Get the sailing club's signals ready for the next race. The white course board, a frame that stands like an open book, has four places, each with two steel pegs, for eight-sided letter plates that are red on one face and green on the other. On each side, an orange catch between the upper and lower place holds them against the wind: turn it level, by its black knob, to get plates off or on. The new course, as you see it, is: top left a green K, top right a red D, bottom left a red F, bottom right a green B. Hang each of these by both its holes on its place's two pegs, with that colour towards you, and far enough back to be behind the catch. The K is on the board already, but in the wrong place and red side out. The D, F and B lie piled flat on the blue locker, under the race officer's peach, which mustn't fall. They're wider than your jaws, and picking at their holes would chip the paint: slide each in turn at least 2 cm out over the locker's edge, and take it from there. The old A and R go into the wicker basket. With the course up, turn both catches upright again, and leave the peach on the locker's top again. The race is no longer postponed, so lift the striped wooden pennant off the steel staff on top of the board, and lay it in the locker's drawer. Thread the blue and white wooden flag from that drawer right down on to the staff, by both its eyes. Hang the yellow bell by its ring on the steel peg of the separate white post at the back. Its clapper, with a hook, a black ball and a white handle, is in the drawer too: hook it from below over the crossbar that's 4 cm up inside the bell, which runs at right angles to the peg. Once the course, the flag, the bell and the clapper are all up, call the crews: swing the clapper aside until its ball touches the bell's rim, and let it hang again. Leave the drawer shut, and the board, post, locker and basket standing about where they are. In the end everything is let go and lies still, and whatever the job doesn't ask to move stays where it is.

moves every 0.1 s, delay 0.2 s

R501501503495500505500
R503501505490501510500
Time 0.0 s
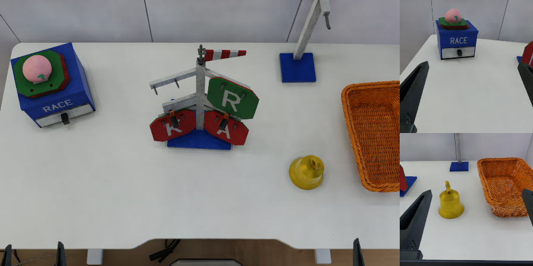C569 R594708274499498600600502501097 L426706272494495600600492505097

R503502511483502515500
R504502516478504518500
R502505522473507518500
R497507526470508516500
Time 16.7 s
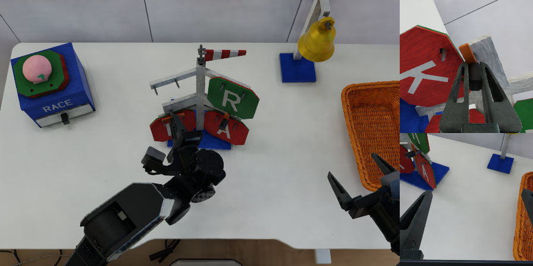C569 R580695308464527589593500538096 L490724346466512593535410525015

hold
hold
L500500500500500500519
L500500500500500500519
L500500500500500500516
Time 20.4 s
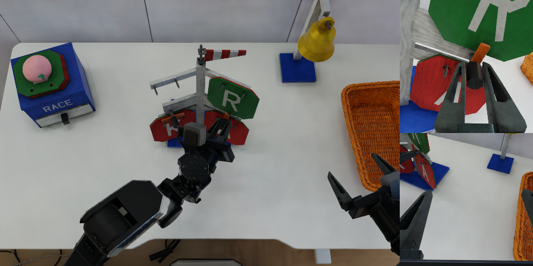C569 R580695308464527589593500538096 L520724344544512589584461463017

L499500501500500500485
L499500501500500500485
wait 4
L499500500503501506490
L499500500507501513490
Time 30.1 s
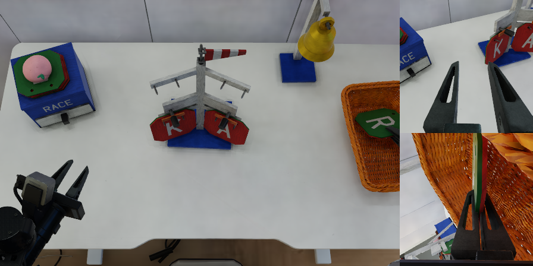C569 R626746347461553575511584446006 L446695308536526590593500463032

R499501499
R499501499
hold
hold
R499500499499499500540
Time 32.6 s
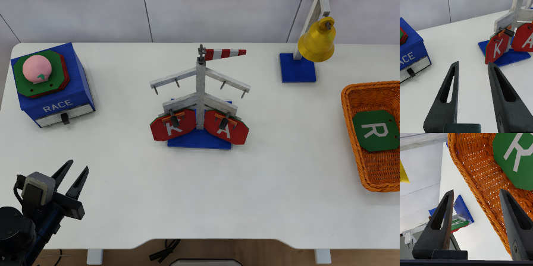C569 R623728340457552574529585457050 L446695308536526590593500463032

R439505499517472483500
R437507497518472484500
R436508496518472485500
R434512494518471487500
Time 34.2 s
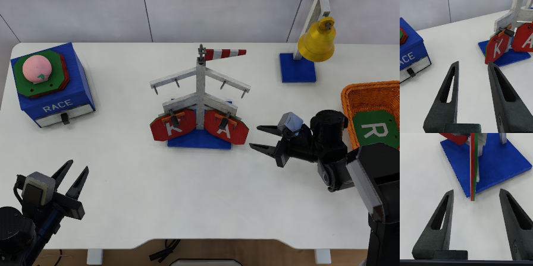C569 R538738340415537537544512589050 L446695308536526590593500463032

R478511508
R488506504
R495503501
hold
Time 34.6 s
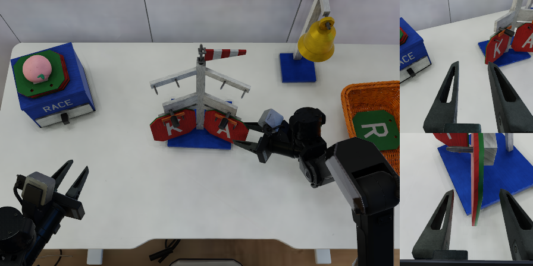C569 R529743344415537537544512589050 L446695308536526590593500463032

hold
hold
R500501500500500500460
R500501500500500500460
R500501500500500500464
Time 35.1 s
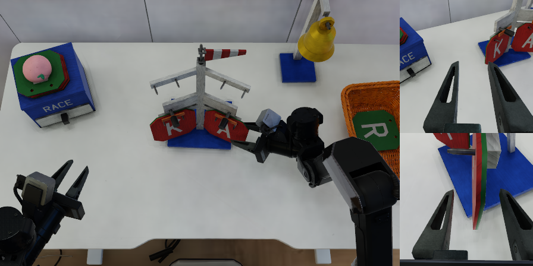C569 R528743344415537536543512589044 L446695308536526590593500463032

R500500499500500500483
R500500500500500500495
R500500500500500500495
R500500500500500500495
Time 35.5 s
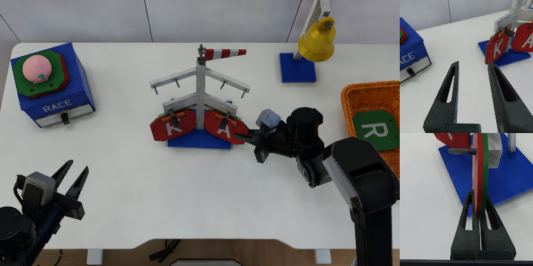C569 R528743344414537536543512589006 L446695308536526590593500463032

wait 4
R497498494 L507506510498506502500
R494496489 L513510519495511504500
R490496482 L519523535491518506500
R487496476 L523530544490524507500
R483498468 L521544549489526504500
R481499462 L518550548490526500500
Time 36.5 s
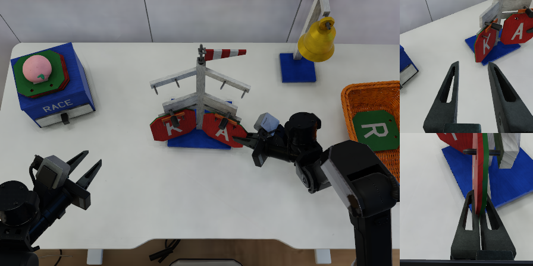C569 R526742341415537538545512589006 L454700315553533578582503443032

R500493459496493503495 L513557543492525496500
R522486459492489506495 L509559539493524493500
R546473475492499508495 L503556530494519492500
R556464486492508509495 L500550524496514491500
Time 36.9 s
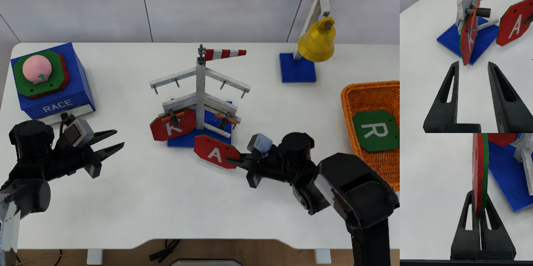C569 R524742326412537529538518591006 L461717331579538549554496416032

R561462499491517509495 L498536515498510492500
R564465508488523509495 L498527511499506494500
R565472517485527510495 L498514506499503497500
R565477523483529511495 L498505504
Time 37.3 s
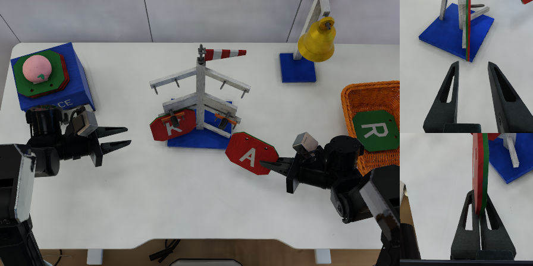C569 R541732322411532534543532584006 L462733338590531531536489407032

R565485528481529512495 L498500503
R565487530481528512495 L498500502
R566490529481527514495
R567491528481526515495
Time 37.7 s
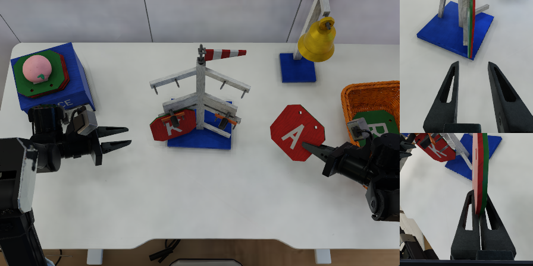C569 R566724330424533556563560550006 L462736339592529528533487407032

R569494525480526517495
R569496522480525518495
R569498517480525519495
R569499514481524520495
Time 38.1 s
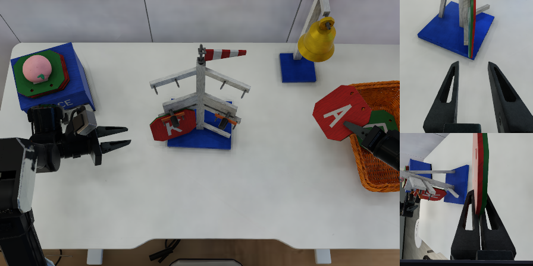C569 R593722342442539572556583499006 L462736340591529529533487407032

R561507508484521519495
R554516505487518517495
R532531501492510510495
R515540500497504505495
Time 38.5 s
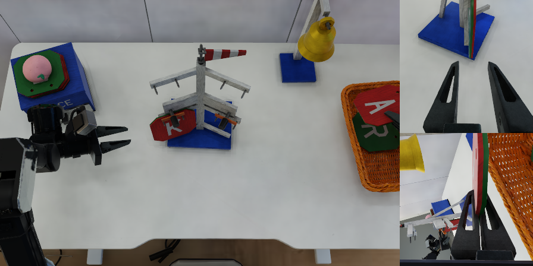C569 R618724347455546577527589463006 L462736340591529529533487407032

R503540499
R499538498
R499528498
R499520498
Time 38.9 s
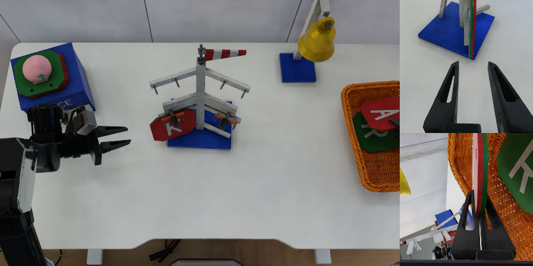C569 R624736348457547577519588456006 L462736340591529529533487407032

R499510499
R500502499
hold
R500498499
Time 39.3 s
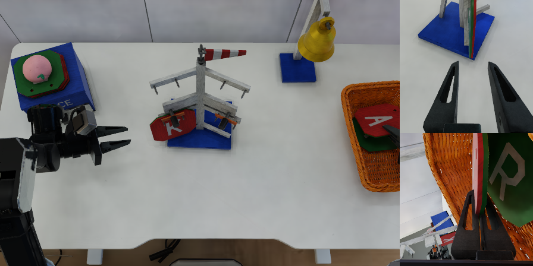C569 R624745348457548577518588456006 L462736340591529529533487407032

R500498499
R500498499
R501498500
R501498500
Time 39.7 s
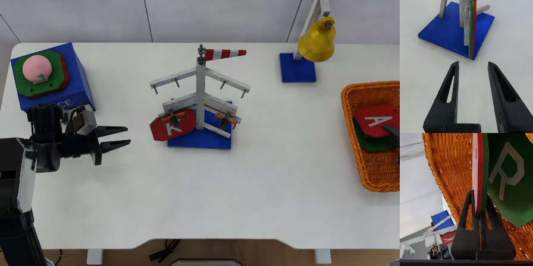C569 R624746348456547577517588456006 L462736340591529529533487407032

hold
hold
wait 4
R500500500500500500540 L507499503498500506500
R500500500500500500540 L513499507496501511500
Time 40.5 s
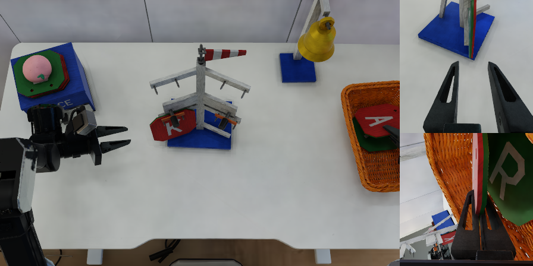C569 R624745348456547577517588456006 L462736340591529529533487407032

R500500500500500500536 L523496508496503514500
R500500500499500500516 L528495508497503515500
R503496494 L529501506499503509500
R507490488 L529507505500502503500
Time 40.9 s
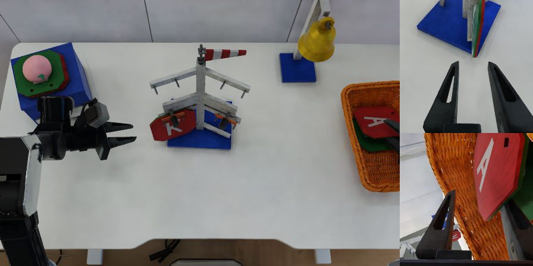C569 R624745348456547577517588456046 L465737342587542527535486408032

R510485484 L526514505
R510483484 L526518504
R508476488 L522515503
R506470491 L518512502
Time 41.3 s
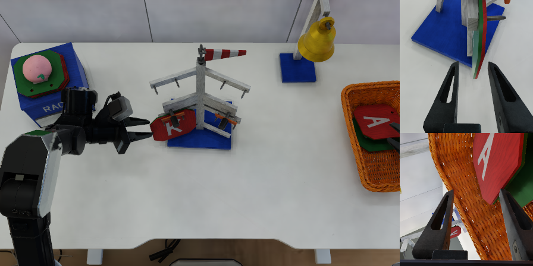C569 R625742344456548576517588455050 L475738345584549525535488407032

R494458496504497492500 L510508501
R482450498507494486500 L504504500
R465453496511489478500
R454461493513486472500
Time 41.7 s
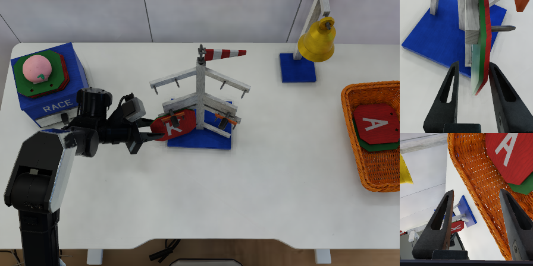C569 R626729339457548577523588458050 L481743346584549524534487407032

R449469487513485471500
R449470483514485471500
R451471479516485472500
R452473476517485472500
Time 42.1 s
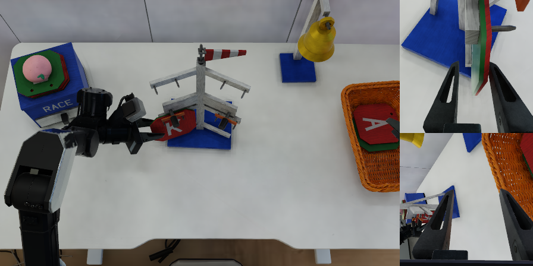C569 R613716337461549578556580478050 L481743346584549524534487407032

R455476472518487473500
R457477468519487473500
R461480465519488474500
R464482464519488475500
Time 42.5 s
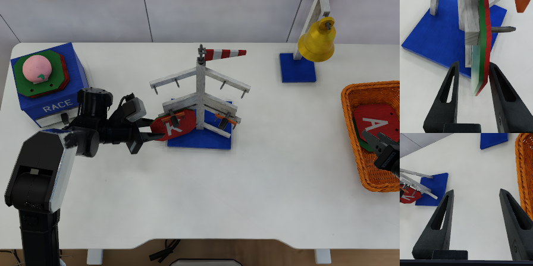C569 R595704326465542583586549512050 L481743346584549524534488407032

R471487467517490479500
R477490470515492483500
R484494478511495488500
R489496483508496492500
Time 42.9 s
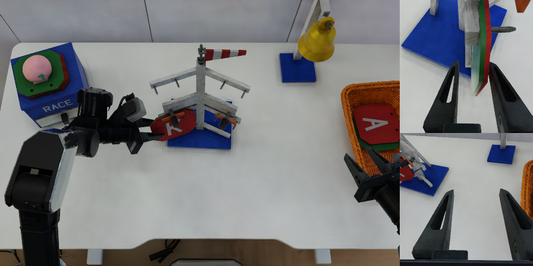C569 R584697315465533588594516531050 L481743346584549524534488407032

R494499491504498496500
R497501496
hold
hold
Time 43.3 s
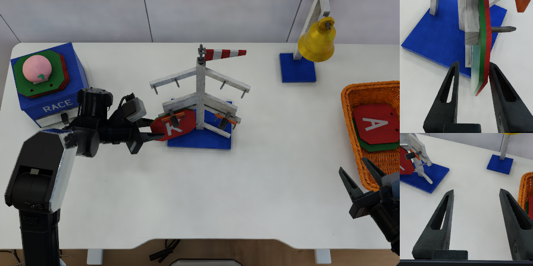C569 R580695308464526590593501537050 L481743346584549524534488407032

L500500500500500500467
L500500500500500500467
L500500500500500500480
L499501501500500501494
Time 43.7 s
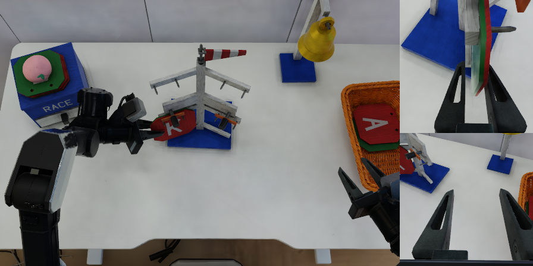C569 R580695308464526590593500537050 L482743346584549524534487407013

L499501501500499501494
L499500501500499500494
hold
hold
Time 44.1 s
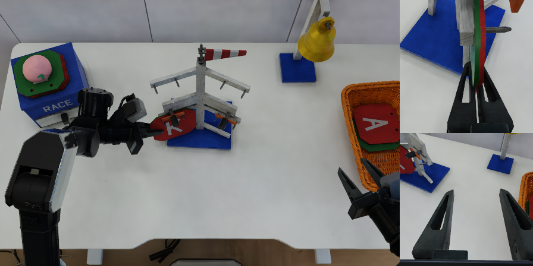C569 R580695308464526590593500537050 L482743346584549523533487407006

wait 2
L502499494
L504497488
L506495482
L509495475
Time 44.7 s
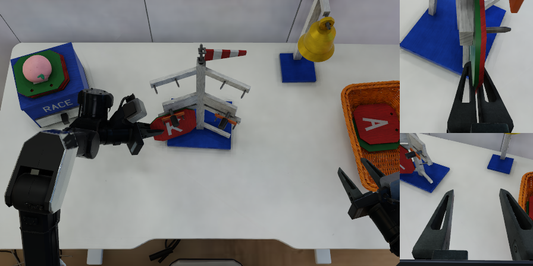C569 R580695308464526590593500537050 L482743346583549525535488407006

L511497466
L514498460499503499494
L513496457488500498494
L512490460478496497494
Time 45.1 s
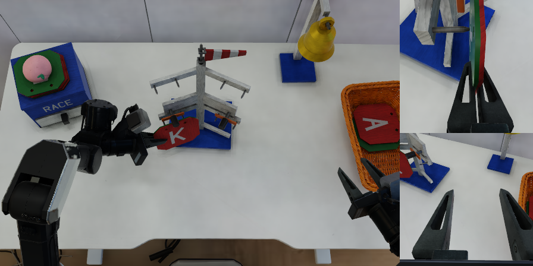C569 R580695308464526590593500537050 L484742339583550526536488408006

L509486467471493497494
L508485472468492497494
L507484478466490497494
L508481483467489498494
